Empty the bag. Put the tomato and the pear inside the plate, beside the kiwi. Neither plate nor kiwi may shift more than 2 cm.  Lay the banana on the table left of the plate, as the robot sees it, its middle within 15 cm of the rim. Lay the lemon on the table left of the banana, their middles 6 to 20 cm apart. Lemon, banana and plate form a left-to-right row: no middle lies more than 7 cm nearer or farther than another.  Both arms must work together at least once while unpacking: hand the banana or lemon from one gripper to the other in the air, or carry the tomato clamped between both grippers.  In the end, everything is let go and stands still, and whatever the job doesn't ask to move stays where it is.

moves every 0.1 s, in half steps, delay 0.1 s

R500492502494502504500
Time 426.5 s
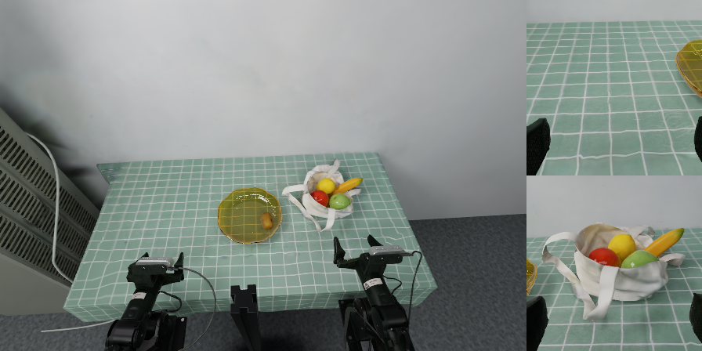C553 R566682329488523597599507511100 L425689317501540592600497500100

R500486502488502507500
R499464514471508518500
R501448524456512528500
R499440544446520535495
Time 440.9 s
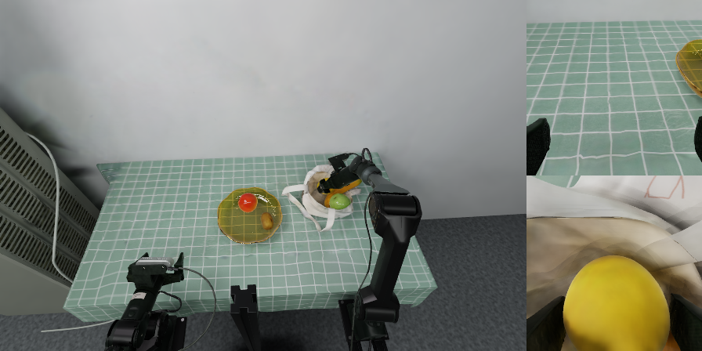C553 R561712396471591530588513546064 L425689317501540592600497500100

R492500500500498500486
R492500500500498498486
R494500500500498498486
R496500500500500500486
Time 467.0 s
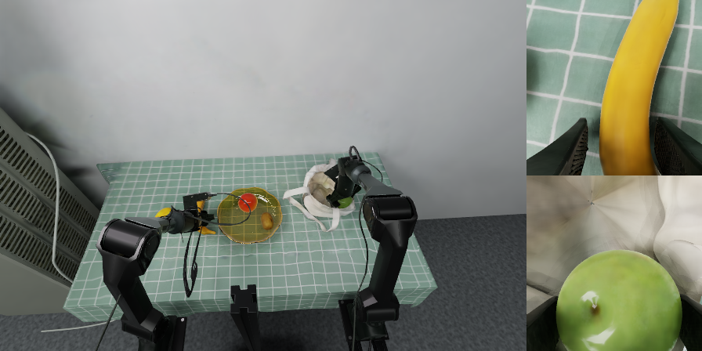C553 R573712378512599502582489556077 L434721363484587547597505523045

R453382509526498505490 L507438480
R427352508535500510490 L500414472
R406342505539504514490 L490404463
R376364491533512518490 L470406460
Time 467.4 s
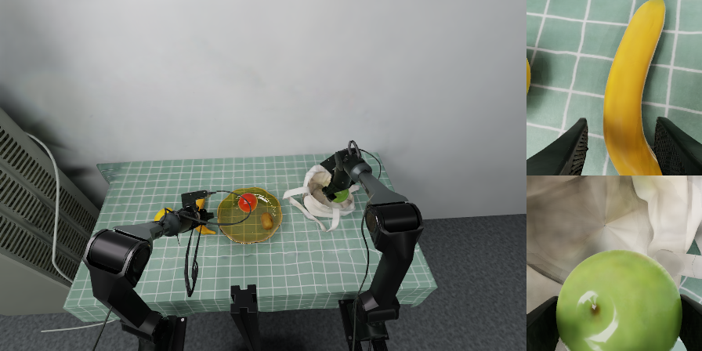C553 R563693380509598518582482555077 L434710360485586548597505523045

R357388480527518520490 L454412461
R340434465517526521490 L442422465
R336468455509532521490 L434430466
R341504449499536520490 L449448475
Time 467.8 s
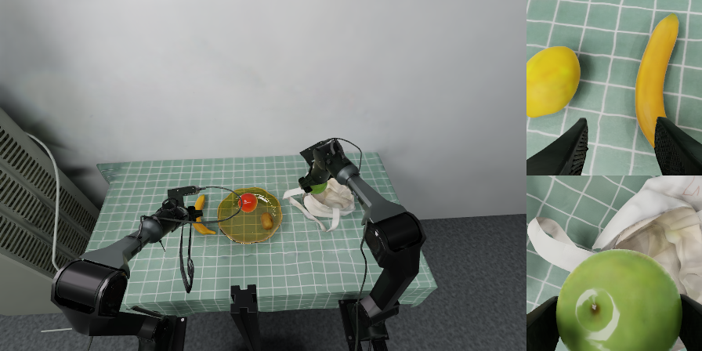C553 R536681376502596529589485544077 L426697354484587547597506523045

R345530449493536520490 L465460484
R349552447487536519490 L482474493
R351562447483536517490 L494480500
R351562447483538519490 L500482502
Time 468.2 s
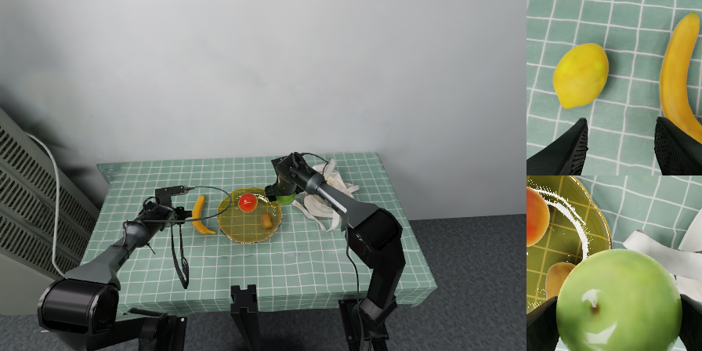C553 R510689367498597524596495527077 L422694351484587546597506522045

R349562445483538521490 L500484504
R353562445483536519490 L500484504
R357562448483534517490 L500484504
R402562464485526509490 L500486504
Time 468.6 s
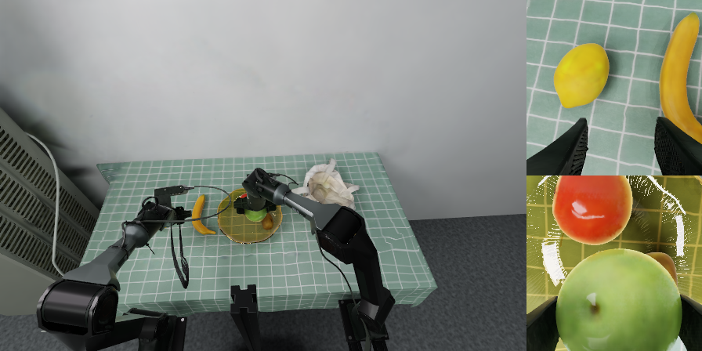C553 R485702358493598516599506508077 L422694351484587547597505523045

R447562479488518503490 L500490504
R480552491492510500490 L500496502
R494540502496506500490
R494524504
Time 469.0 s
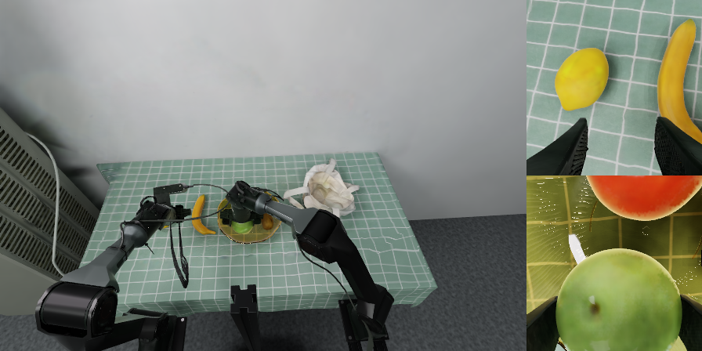C553 R479713355495599511600505501077 L422692352484587547597505523045

R496514504
R498508502500500502517
R498506502500500502517
R498506500500500502511
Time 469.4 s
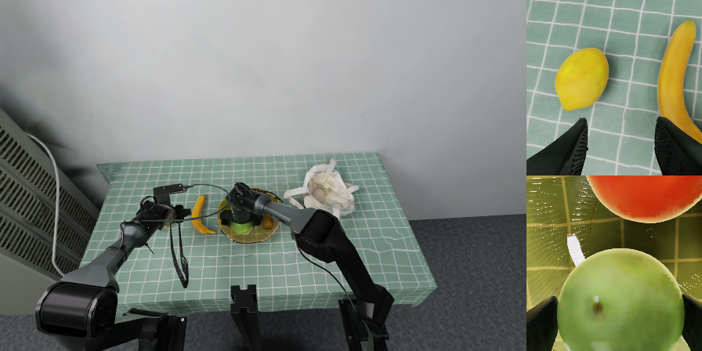C553 R478714355494599512600506501092 L422692352484587547597505523045

hold
hold
hold
hold
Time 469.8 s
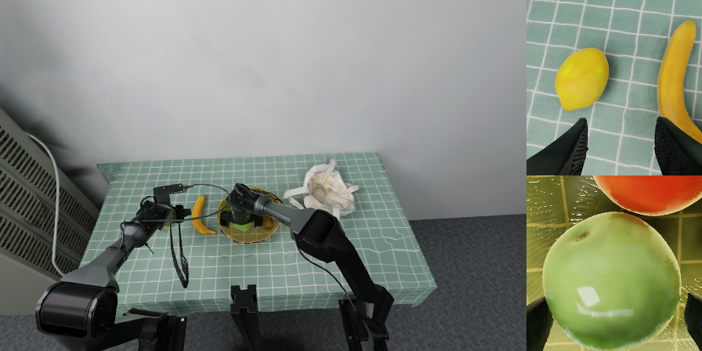C553 R478715355494599511600506501092 L422692352484587547597505523045

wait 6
R500484500
R502470500502500504500
R506434494506500506500
R511402491507500510500
R536392470506500508500
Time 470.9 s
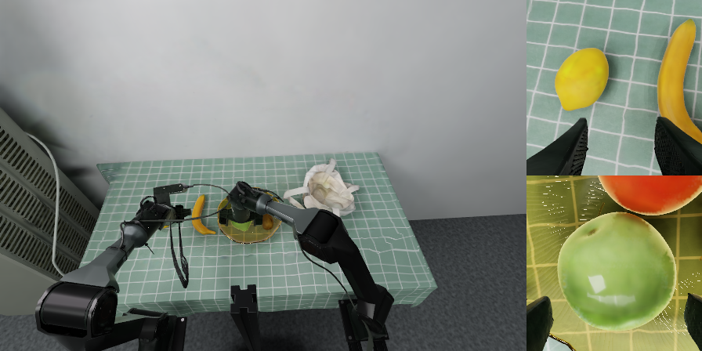C553 R478707355489598514599511501092 L422692352484587547597505523045

R561394449504500506500
R580412436
R584426431
R567450444
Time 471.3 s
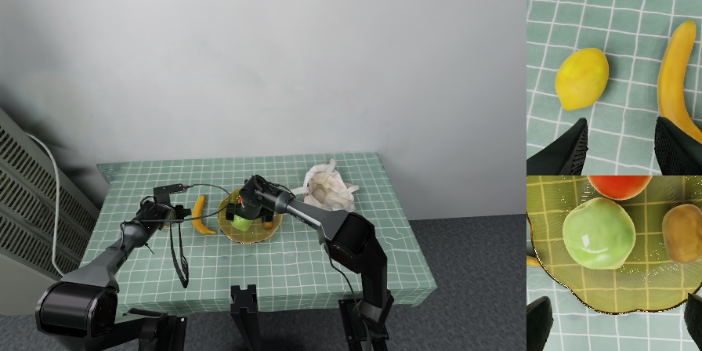C553 R489689346485597517599515501092 L422692352484587547597505523045

R548468459
R527486478
R513496489
R506500492
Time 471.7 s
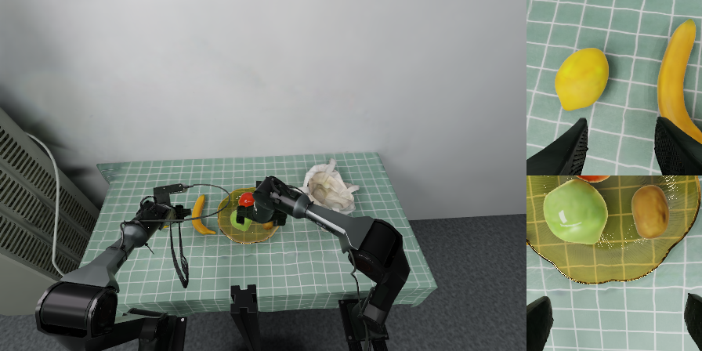C553 R495685342486598517599514501092 L422692352484587547597505523045

R504502494
R504502494
R502500494
R502500496
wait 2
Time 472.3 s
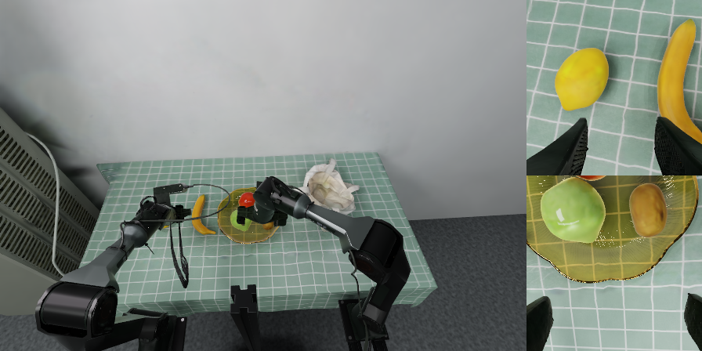C553 R495685342486598516599514501092 L422692352484587547597505523045

hold
hold
hold
hold
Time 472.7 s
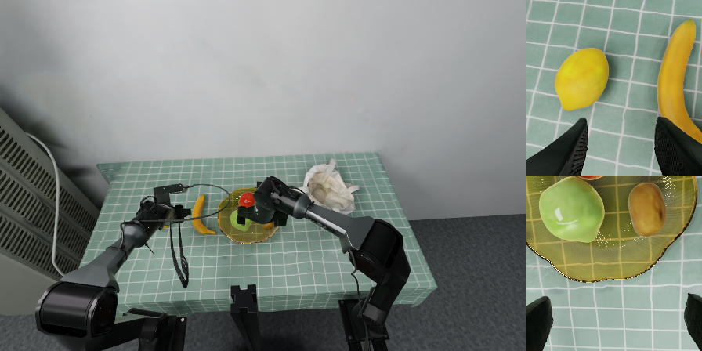C553 R495685342487598516599513501092 L422692352484587547597505523045

hold
hold
hold
hold
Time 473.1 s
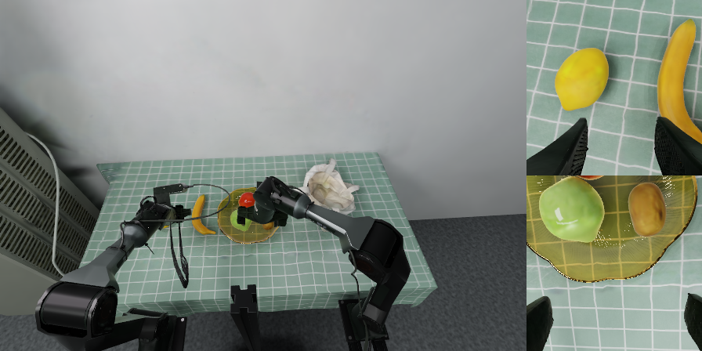C553 R495685342487598516599513501092 L422692352484587547597505523045

hold
hold
hold
hold
